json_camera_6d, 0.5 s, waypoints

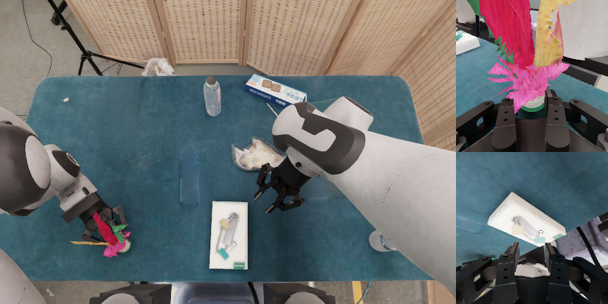R 98 130 729, -49 67 56, 65 71 -29, 34. L -315 260 806, 59 79 14, -76 61 -23, 30. Camera 873, 0 -37 -93
{"right": {"position": [0.098, 0.130, 0.729], "rotation": [0.588, -0.219, 0.779, 0.646, 0.706, -0.289], "gripper": 0.034}, "left": {"position": [-0.315, 0.260, 0.806], "rotation": [0.262, -0.030, -0.965, -0.760, 0.610, -0.225], "gripper": 0.030}}

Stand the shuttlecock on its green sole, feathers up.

{"right": {"position": [0.098, 0.130, 0.729], "rotation": [0.588, -0.219, 0.779, 0.647, 0.706, -0.289], "gripper": 0.034}, "left": {"position": [-0.322, 0.261, 0.817], "rotation": [0.267, -0.037, -0.963, -0.760, 0.606, -0.234], "gripper": 0.000}}
